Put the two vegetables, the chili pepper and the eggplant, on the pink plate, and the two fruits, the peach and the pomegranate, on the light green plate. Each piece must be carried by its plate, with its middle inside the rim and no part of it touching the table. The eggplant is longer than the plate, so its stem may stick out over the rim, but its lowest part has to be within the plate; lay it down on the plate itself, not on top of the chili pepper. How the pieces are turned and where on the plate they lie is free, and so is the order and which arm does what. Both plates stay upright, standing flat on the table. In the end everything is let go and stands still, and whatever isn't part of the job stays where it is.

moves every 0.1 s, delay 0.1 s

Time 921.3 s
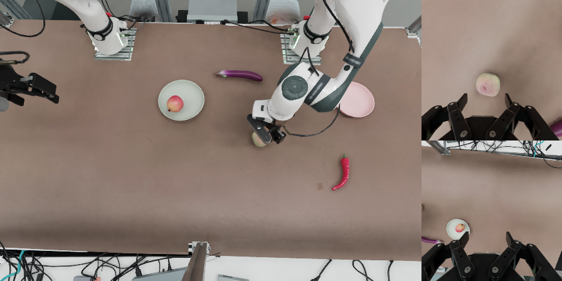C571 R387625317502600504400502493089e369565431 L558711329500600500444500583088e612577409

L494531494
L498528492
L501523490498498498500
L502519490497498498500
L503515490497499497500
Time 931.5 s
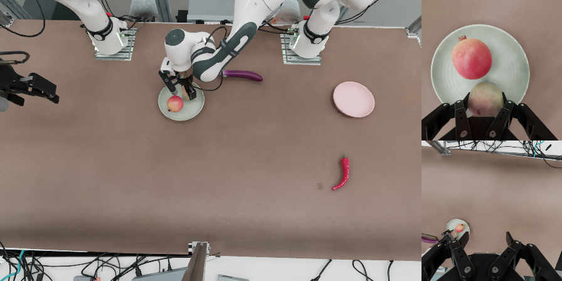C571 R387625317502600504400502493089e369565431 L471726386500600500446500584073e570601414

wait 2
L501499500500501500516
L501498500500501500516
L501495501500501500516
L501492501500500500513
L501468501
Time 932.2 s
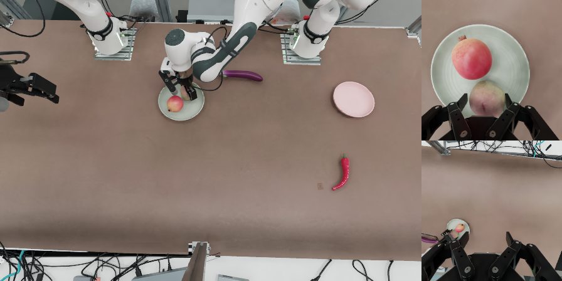C571 R387625317502600504400502493089e369565431 L471726386500600500446500584088e570600414

L502443501
L516434507501502499500
L532433515501504498500
L547450523503508498500
L559469529504511497500
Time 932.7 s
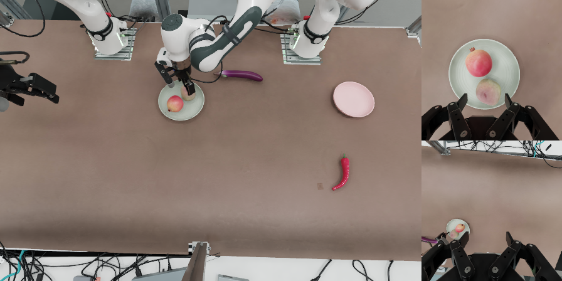C571 R387625317502600504400502493089e369565431 L471711386499600496448503585088e574593417

L565484531504514496500
L565492531504516497500
L562494531504516498500
L561493531504517498500
L561492530504518498500
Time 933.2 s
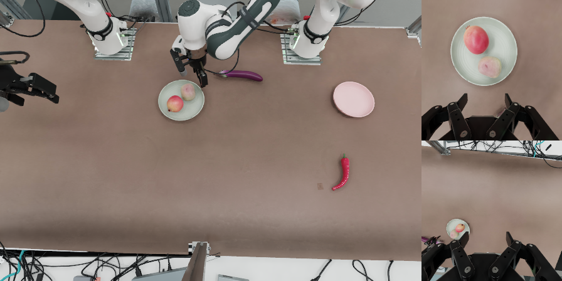C571 R387625317502600504400502493089e369565431 L488707393502600496463504593088e585580422

L560490529504518498500
L560490528503518498500
L561490527503518498500
L561490527502518498500
L561491526502518498500
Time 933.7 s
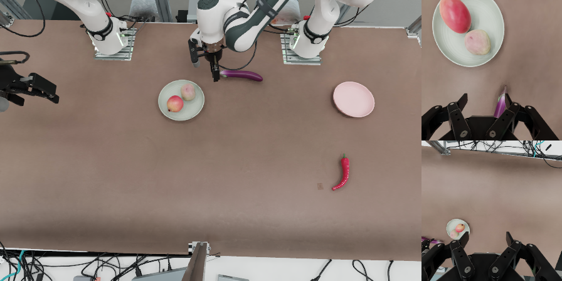C571 R387625317502600504400502493089e369565431 L505707402505600498485503599088e594572429

L561492525502517498500
L561493524501517498500
L559495522501515498500
L555496519501513498500
L546496515500510499500
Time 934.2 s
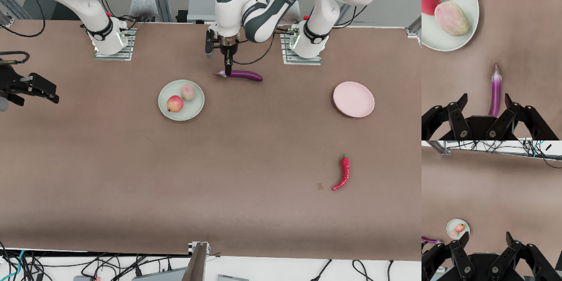C571 R387625317502600504400502493089e369565431 L522707410507600499506500600088e601565439

L539497512500507499500
L534498510500505500500
L530499509500504500500
L526499507500503500500
L524498506
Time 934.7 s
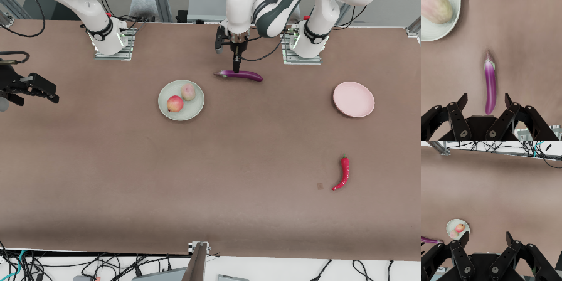C571 R387625317502600504400502493089e369565431 L531709414509600498514500599088e605562447

L521497505501502501500
L520496504
L520496504
L520496503
L518496503
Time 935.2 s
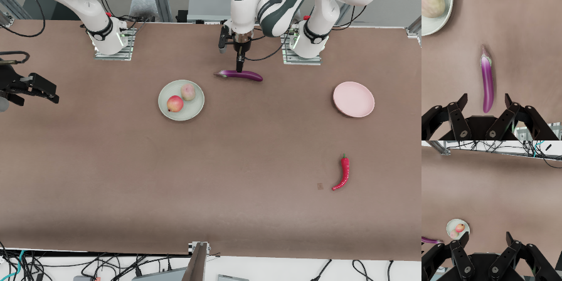C571 R387625317502600504400502493089e369565431 L535710416508600499516499599088e606562449

L515495502
L513494501
L511494501
L511494501
L510494500
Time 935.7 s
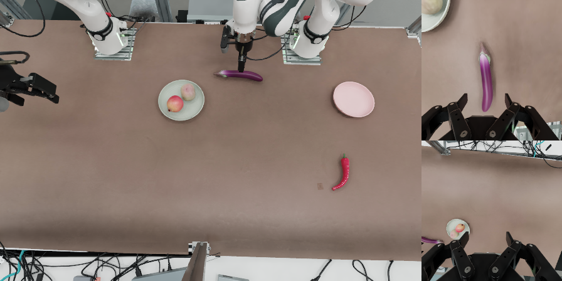C571 R387625317502600504400502493089e369565431 L537710417508600500516499599088e607561450

L507494499
L503495498
L500497498
hold
L498502500
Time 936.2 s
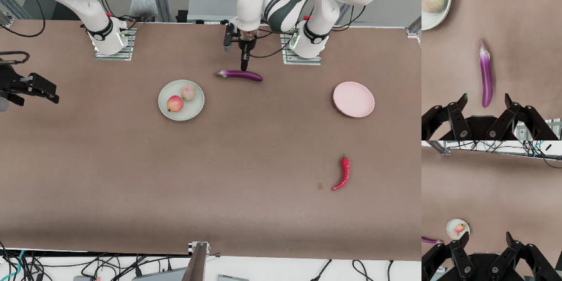C571 R387625317502600504400502493089e369565431 L540708417508600498517501599088e610561455

L498503501
L498503501
L498503502
L498503502
L498503502
L498503502
L498503502
L493515501501495499474
L487527500501489500474
L488537498500490500474
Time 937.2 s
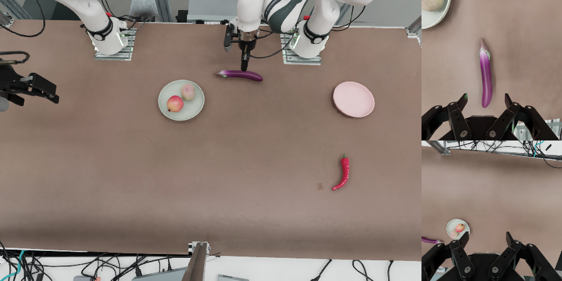C571 R387625317502600504400502493089e369565431 L540709417508600498515500599081e609561453

L490541498501493500489
L493539499501496500500
L496533497501497499500
L496526496
L496519495
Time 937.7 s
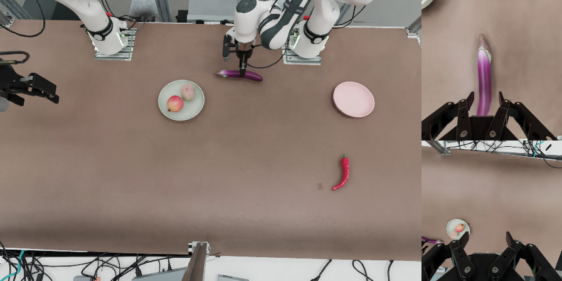C571 R387625317502600504400502493089e369565431 L539722417508600501508498600062e602565438

L495512496
L496509496497499500500
L496508496496500500500
L497509496496500500500
L497511496496499500500
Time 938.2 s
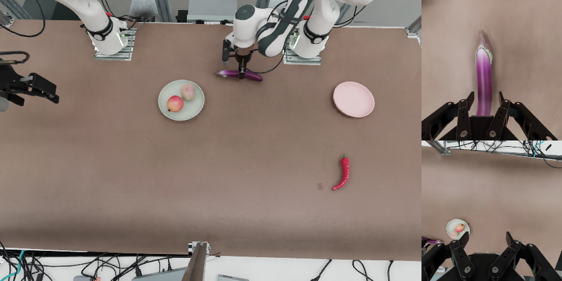C571 R387625317502600504400502493089e369565431 L539727417509600502508497600062e599568431

L497509497497499500500
L497508497
L497506497
L497505496497500500500
L497503496497500500500
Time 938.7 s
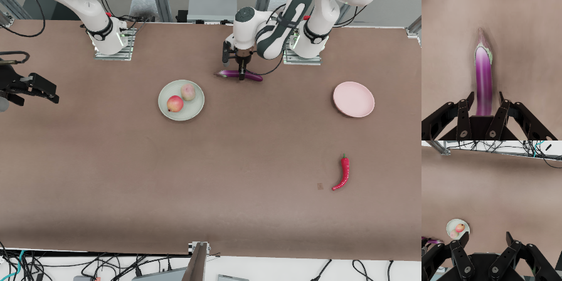C571 R387625317502600504400502493089e369565431 L539729417509600502507497600062e598569430

L496502496497500500500
L496502496497500500500
L497502496497500500500
L497502498497499500500
L498502499
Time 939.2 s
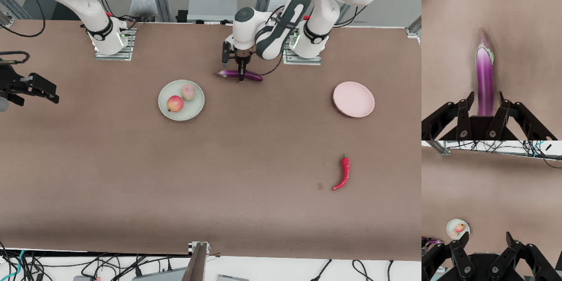C571 R387625317502600504400502493089e369565431 L538729416508600501508499600062e597570429

hold
hold
hold
hold
hold
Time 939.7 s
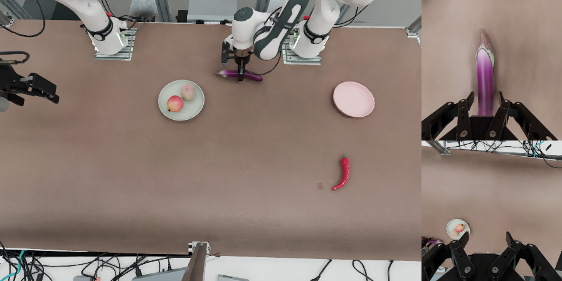C571 R387625317502600504400502493089e369565431 L538730416509600499507500600062e597570429

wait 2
L501499500500500500460
L501499500500500500460
L501498500500500500460
L501498500500500500460
L501498500500500500464
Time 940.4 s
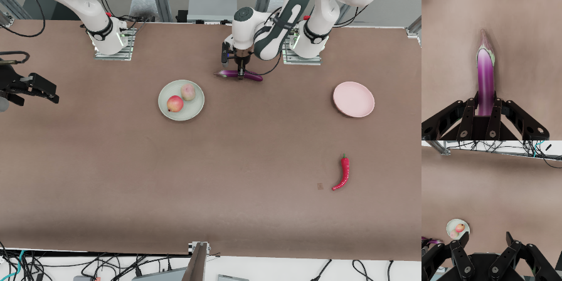C571 R387625317502600504400502493089e369565431 L538730416508600499507500600035e597570429

L501498500500500500466
L513477495500500500466
L526457490500500500466
L541441479
L543447478497501499490
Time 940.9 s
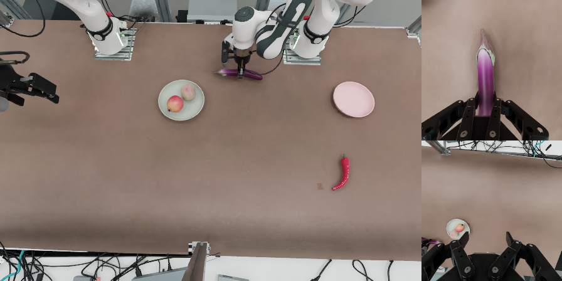C571 R387625317502600504400502493089e369565431 L538726416507600504505496600034e599568432

L553444471493501498490
L552451473494498498490
L551455473495496499490
L549463471496495500490
L548469471497494501490
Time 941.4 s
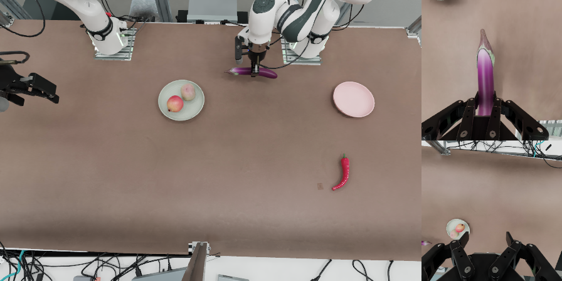C571 R387625317502600504400502493089e369565431 L552710405508600500502500600034e611561454

L547478472499493502490
L546484474499492502490
L546488475500491502490
L545491476500491503490
L545492476500491503490
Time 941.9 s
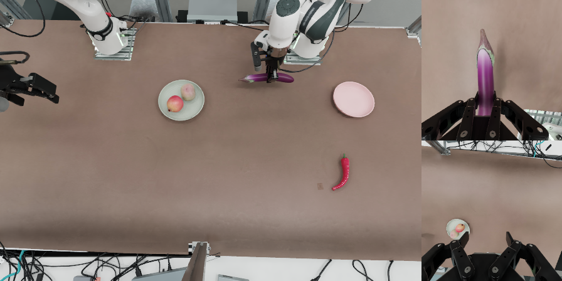C571 R387625317502600504400502493089e369565431 L567705393507600498491502600034e617560462

L544493477499491503490
L545493477498491504490
L546493478498490504490
L547493479498490504490
L548493481497490503490
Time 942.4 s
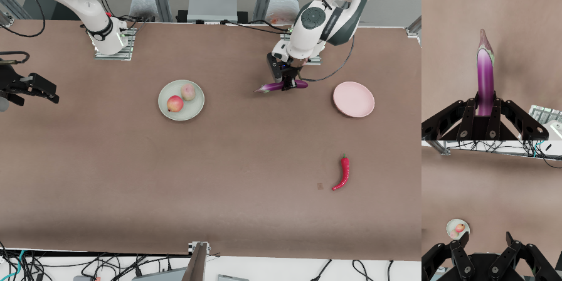C571 R387625317502600504400502493089e369565431 L583705383505600499476502597034e618559460

L548492483497490503490
L549492485497490503490
L551492488497491503490
L552492491497491503490
L552492493497491503490
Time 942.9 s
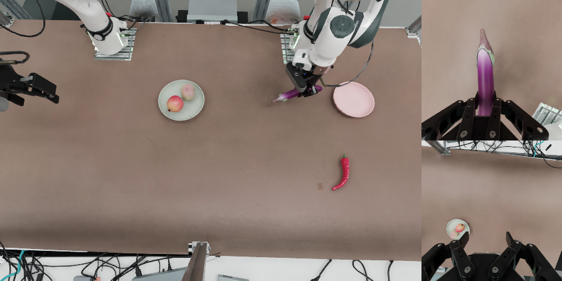C571 R387625317502600504400502493089e369565431 L600705375501600499461502592034e620559459

L552492497498491502490
L552492500498491502490
L552492502497491502490
L552492504497492502490
L552493507497492502490
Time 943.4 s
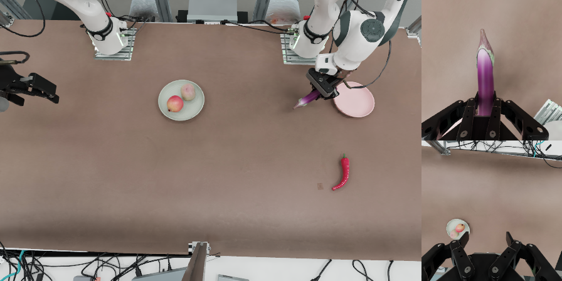C571 R387625317502600504400502493089e369565431 L618705372498600498447501585034e623559459

L551492508498492502490
L551493510498493502490
L550493510498494502490
L549493511498494502490
L549495511498494502490
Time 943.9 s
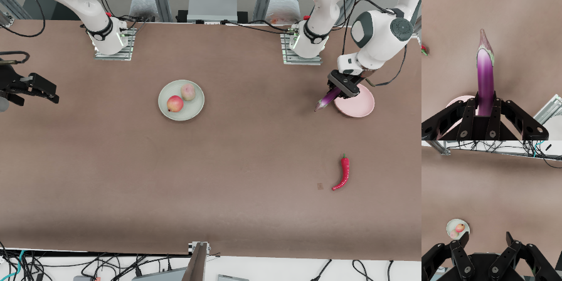C571 R387625317502600504400502493089e369565431 L638705373496600497436500577034e625559459

L547497510498495502490
L543498508498496501490
L533499506
L527501503499499501490
L523503501
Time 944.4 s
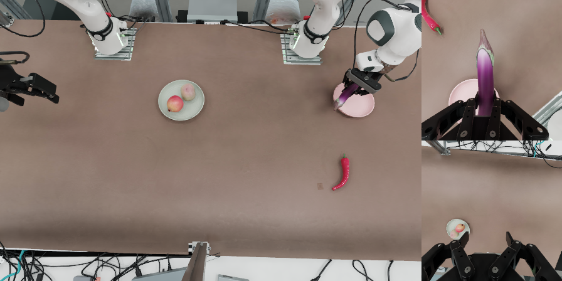C571 R387625317502600504400502493089e369565431 L654704376495600495429500570034e628559459

L522505499500500501490
L520506498
L518506498
L515505498
L514505498
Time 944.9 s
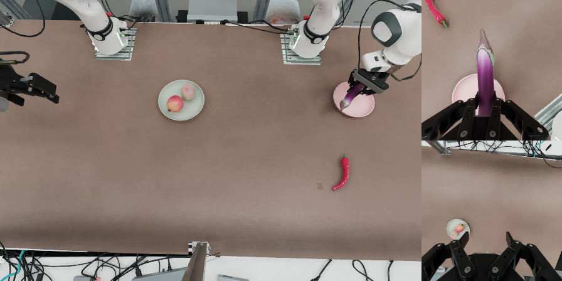C571 R387625317502600504400502493089e369565431 L660705376495600494427500568034e629559457

L513504498
L513504498
L513504498
L510503498
L507502499
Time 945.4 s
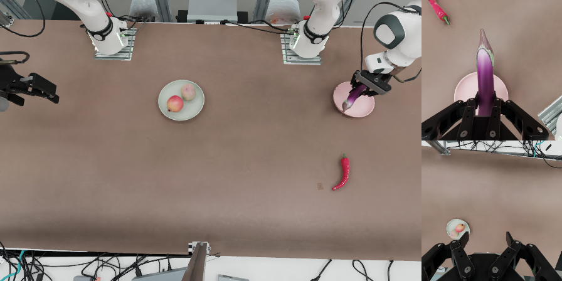C571 R387625317502600504400502493089e369565431 L663707376495600495427500568034e631559454

L505502499
L504501499
L504500499
L504500499
L504500499
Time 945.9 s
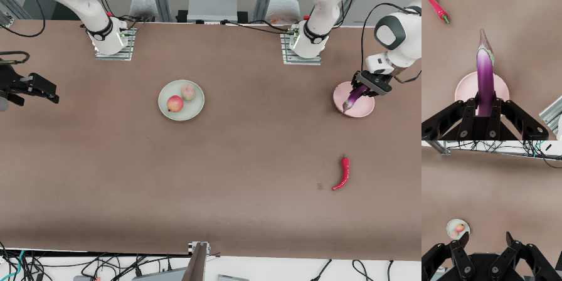C571 R387625317502600504400502493089e369565431 L664707376495600495428500569034e631559453

L502501500
hold
hold
L498500499
L498499499
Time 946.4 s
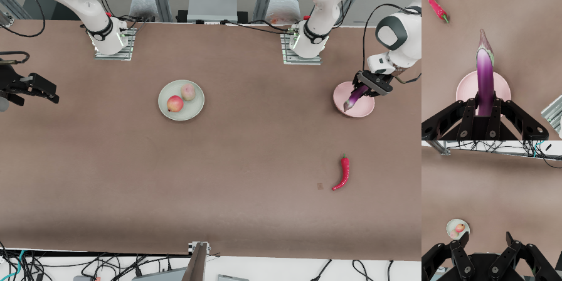C571 R387625317502600504400502493089e369565431 L665707376495600495429500570034e631559452

L498499499
L498499499
L498499500
L498500500
L498500500
L499513502
L501524503
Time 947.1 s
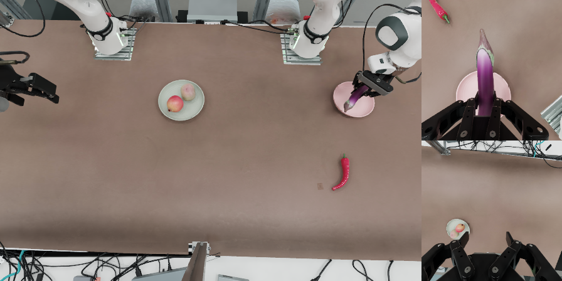C571 R387625317502600504400502493089e369565431 L665707376494600495428499570034e632559451

L502528504
L501532504
L501530504
L500526503
L501521502
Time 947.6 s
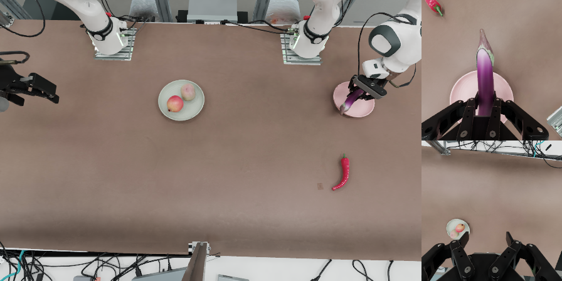C571 R387625317502600504400502493089e369565431 L665716376493600495428499570034e634561443

L502516500
L502510499
L502508498
L501508498
L501510498
